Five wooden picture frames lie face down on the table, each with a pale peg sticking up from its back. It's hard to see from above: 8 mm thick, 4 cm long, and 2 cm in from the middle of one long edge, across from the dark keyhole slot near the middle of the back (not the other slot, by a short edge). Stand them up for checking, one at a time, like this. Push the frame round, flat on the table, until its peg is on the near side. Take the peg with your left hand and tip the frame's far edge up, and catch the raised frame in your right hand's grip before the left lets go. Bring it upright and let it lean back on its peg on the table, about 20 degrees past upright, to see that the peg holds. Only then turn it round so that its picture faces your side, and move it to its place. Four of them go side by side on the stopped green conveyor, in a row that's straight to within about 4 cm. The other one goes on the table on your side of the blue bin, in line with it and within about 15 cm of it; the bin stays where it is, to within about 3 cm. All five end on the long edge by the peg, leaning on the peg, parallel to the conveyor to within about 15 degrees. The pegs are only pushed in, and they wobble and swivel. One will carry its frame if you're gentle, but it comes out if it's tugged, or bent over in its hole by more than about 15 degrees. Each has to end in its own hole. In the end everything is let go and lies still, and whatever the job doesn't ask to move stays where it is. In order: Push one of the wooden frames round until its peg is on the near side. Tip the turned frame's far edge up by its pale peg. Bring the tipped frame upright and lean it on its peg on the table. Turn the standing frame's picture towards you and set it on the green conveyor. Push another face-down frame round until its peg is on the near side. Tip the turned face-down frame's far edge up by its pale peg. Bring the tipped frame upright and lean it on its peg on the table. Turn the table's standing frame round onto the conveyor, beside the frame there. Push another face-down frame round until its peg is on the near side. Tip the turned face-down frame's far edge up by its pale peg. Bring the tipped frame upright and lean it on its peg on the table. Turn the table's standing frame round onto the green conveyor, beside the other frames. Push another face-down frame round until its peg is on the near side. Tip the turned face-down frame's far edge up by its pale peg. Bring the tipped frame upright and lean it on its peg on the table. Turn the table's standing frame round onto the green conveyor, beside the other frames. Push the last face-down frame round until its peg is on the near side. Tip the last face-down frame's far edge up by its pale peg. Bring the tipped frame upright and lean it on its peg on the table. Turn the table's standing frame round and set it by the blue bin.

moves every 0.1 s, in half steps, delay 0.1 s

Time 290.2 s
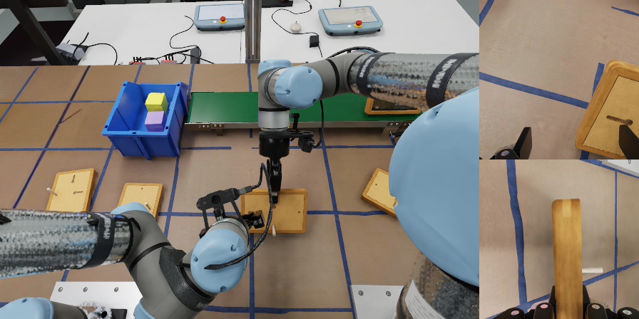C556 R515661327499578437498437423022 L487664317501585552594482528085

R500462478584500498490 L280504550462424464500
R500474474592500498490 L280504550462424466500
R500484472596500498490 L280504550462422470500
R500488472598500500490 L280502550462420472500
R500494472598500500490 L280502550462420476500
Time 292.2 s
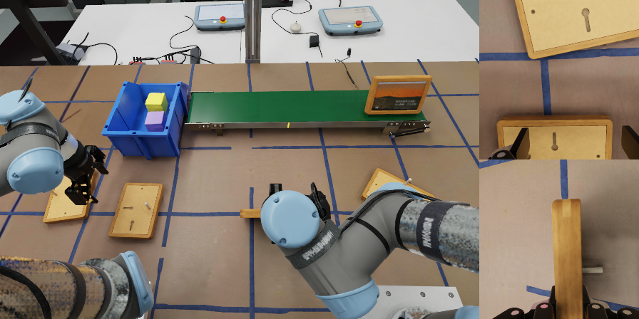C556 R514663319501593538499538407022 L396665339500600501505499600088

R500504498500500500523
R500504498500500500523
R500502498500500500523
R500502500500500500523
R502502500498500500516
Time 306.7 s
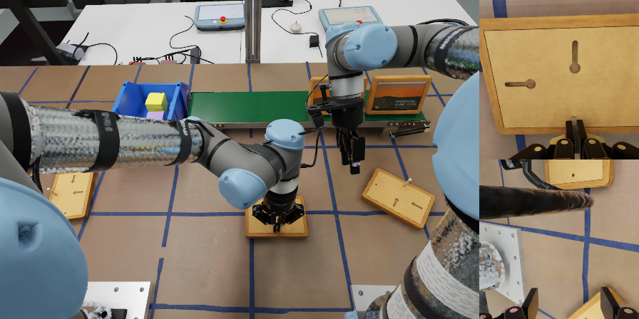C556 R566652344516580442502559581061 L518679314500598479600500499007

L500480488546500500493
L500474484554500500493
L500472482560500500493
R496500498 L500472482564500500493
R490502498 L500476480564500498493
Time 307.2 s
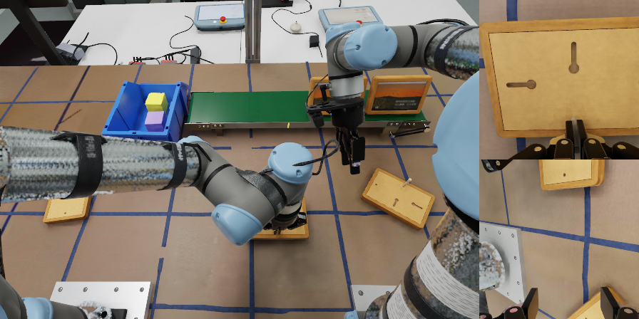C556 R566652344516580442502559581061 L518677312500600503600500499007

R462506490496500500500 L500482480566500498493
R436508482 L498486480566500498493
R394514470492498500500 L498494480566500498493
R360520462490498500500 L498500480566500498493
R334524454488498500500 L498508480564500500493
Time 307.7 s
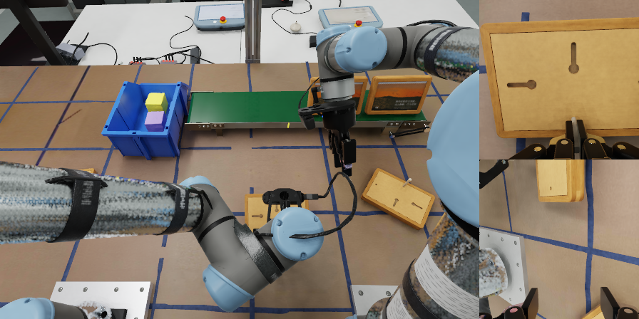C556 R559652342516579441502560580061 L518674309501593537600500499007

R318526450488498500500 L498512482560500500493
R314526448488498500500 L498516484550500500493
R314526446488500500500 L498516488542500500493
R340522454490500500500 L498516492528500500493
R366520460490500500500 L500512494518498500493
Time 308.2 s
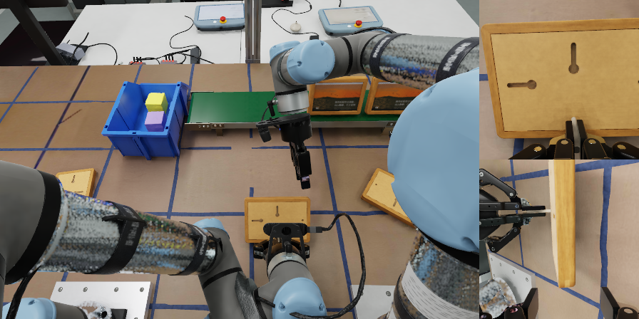C556 R533656335517575436501564576061 L518675307501578562600500498007

R408514472494500500500 L500510496510498500493
R442510482 L500508498
R466506490 L500506500
R482504494
R492502498
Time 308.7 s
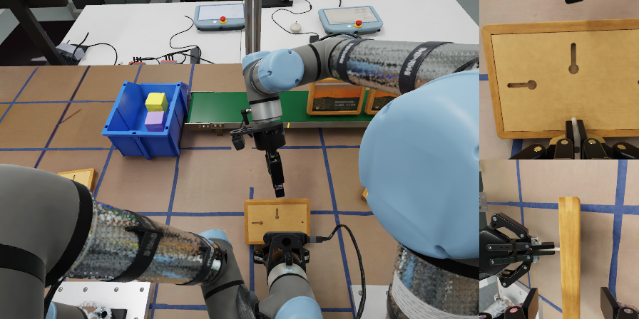C556 R519658331517573434501567575061 L518676306501575567600500499007

R496502498
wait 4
R500510492
R500518484498498500500
R500538466496498500487
R500554450494498498487
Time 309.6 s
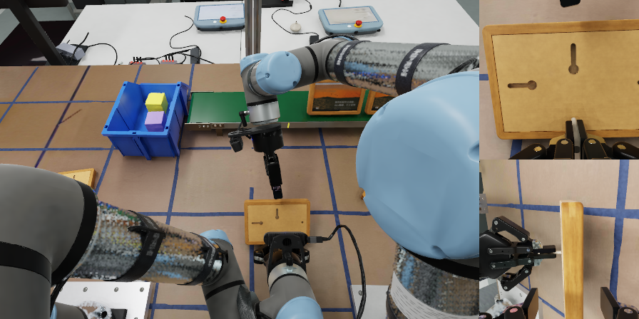C556 R518659330517573434501567574061 L518677306500574567600500499007

R498554452494498498487
R500548456494498498490
R500532470
R500520482
R500510490498500500460
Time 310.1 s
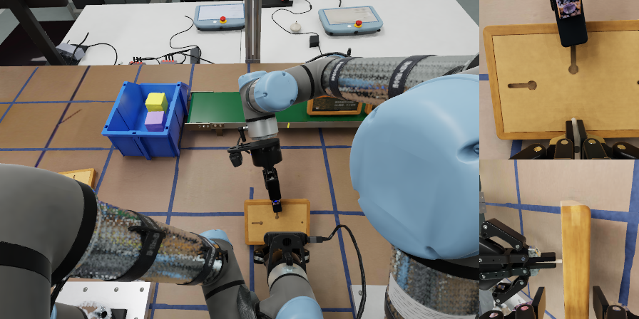C556 R518666323518571432500569572048 L518677306500574567600500499007

R500506494500500500460
R500502496500500500460
hold
R500500498500500500466
R500500500500500500478
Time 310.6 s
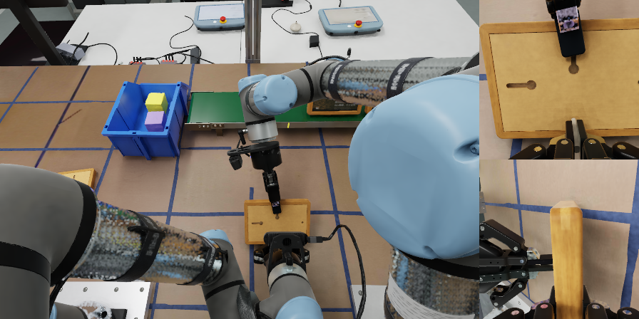C556 R518667322518571432500569572022 L518677306500575567600500499007

R500500500500500500478
R500498500500500500478
L500498500500500500537
L500498500500500500537
L500496500500500500537
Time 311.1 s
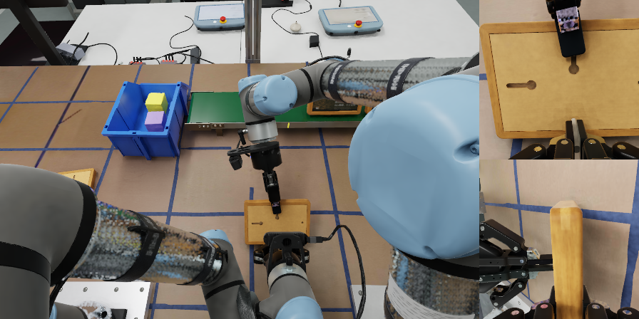C556 R518667322518571432500569572022 L518677306500575567600500499007

L500494500500500500537
L494472492498502500525
L490446486498502502510
R500494502 L458432494494508506500
R500488502 L428426502490514512500
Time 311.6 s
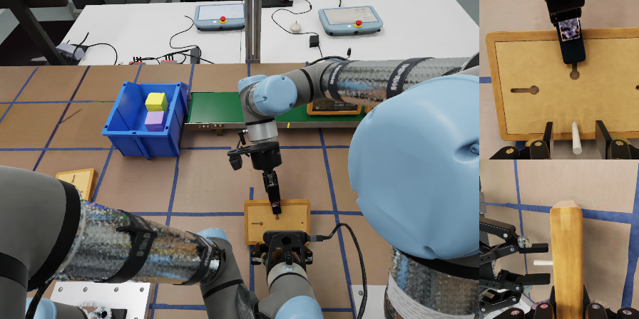C556 R518667322518571432500570572022 L517673306501575567600500499044

R500470500506500500490 L380444526486522518500
R500452500512500500490 L342464546480528524500
R500440496530500500490 L312482560478534528500
R500436490546500500490 L294494568474540528500
R500446484564500502490 L284500568474542528500
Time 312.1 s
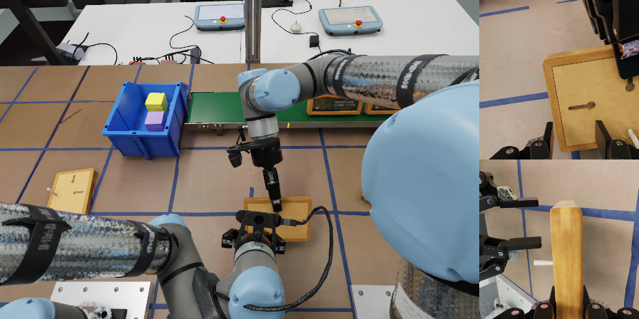C556 R518662322518574435500566576022 L499665311500580561599510487044

R502456480578500502490 L278502566474544528500
R502470478588498502490 L276502562474546526500
R502480476594500502490 L276504558474546526500
R500488476598500502490 L278504554474548524500
R500492474600500502490 L278504550472548524500
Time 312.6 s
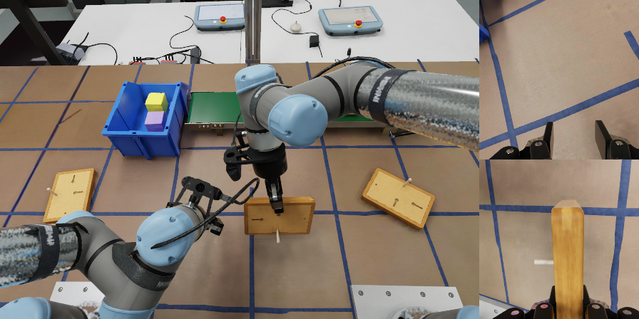C556 R518656319518594470500531595022 L465665322500587549591521463044

R500496476598500502490 L278504546472548522500
R500498476596500502490 L278504544472548520500
R500500478584500502490 L278504540474550518500
R500500480572500502490 L276504536474550516500
R500504486552500502490 L276502532474550514500
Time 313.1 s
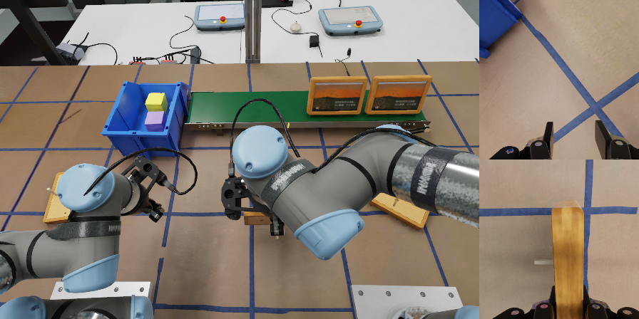C556 R518655315518597519499481598022 L431666330499594535576524439044

R500510490536500502490 L276500530474550512500
R500524494522500502490 L274500526474550512500
R500536498512500502490 L274500522474552510500
R502542498506500500490 L274502518472552508500
R502546500 L272502514472552508500
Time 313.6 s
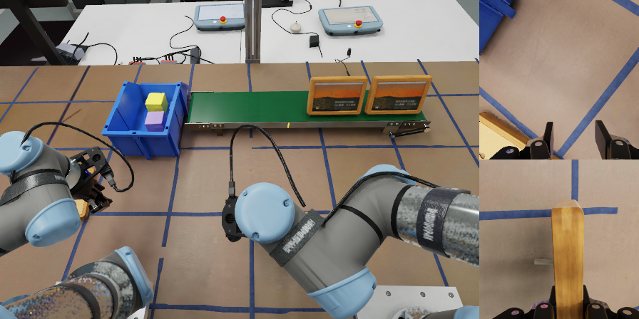C556 R518657314517592536499463593022 L397666334499598522555519419044

R502538500 L272502510472552506500
R500532500 L272502506472552506500
R500522500 L280502504474550504500
R500514500 L288504500476548502500
R500508500 L326508498480540500500
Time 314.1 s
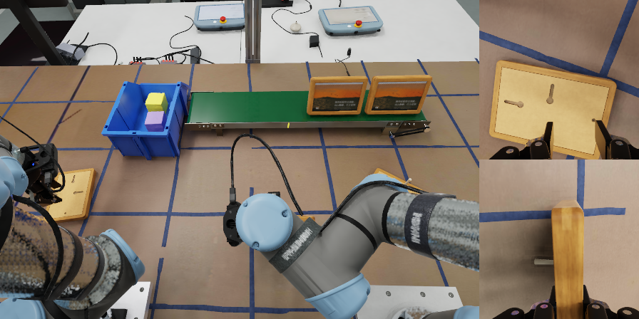C556 R518663314517591537499462593022 L363665336499600508530508405044

R500506500 L360512496484532500500
R500504500500500500523 L408522496488522500500
R500502500500500500523 L444530498492514500500
R500500500500500500523 L470528500496508500540
R500498500500500500523 L484522500498504500540
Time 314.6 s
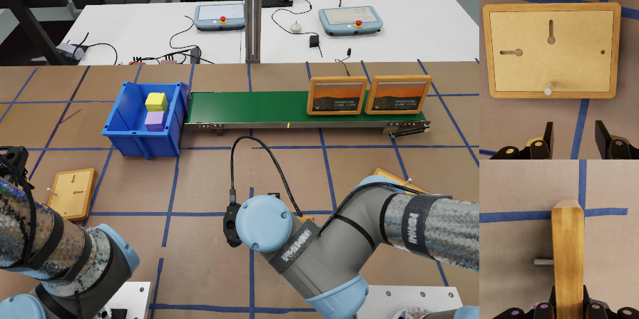C556 R518664314517591537499462593026 L343667336499600500515500401044

R500498500500500500516 L492514500500502498540
L496510500500500498540
L498506500500500498531
L500504502500500498515
hold
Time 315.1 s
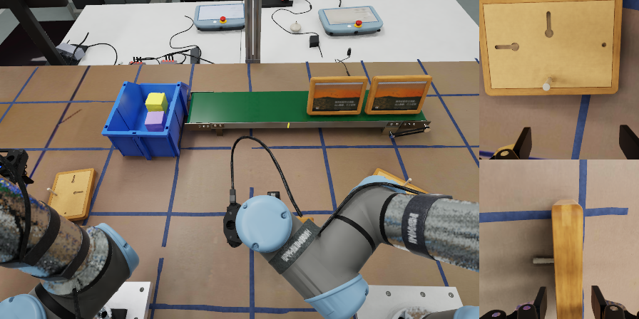C556 R518664314517591537499462593045 L342669336500600499514499401084

hold
hold
hold
hold
R500502500500500500460
R500502498500500500460
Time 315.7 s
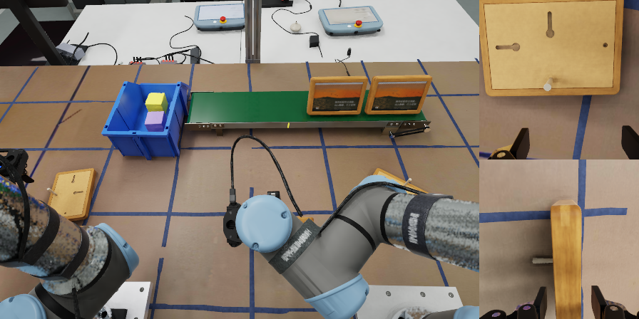C556 R518663314517591537499462593045 L342670336500600499514499401088

R500502498500500500460
hold
R502502498500500500469
R502500498500500500478
R502474498500500500478
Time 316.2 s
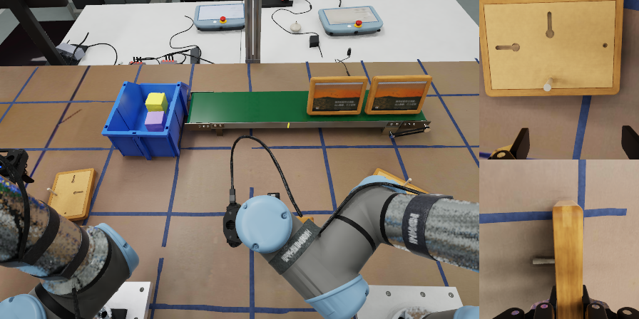C556 R518663314517591537499462593022 L342670336500600499514499401088

R502448498500500500478
R502404506498510504490
R500368516498518510490
R502350542496550524490
R504344566494578536490
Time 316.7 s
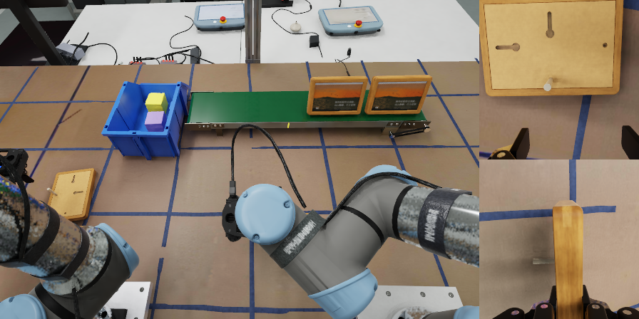C556 R518654314517592536503463593022 L342670336500600499514499401088

R506368592490612548490
R508396612486636556490
R510430626482654556490
R510458634478666554490
R512478638472672548490
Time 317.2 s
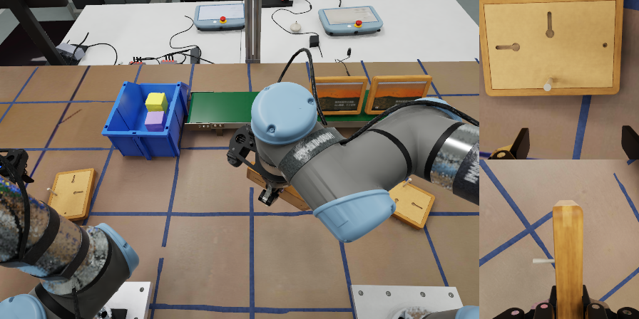C556 R519637327511597522561476575022 L342670336500600499514499401088

R510488642468676542490
R512494642464678532490
R510496644462680524490
R512496646458680514490
R510496650454680508490
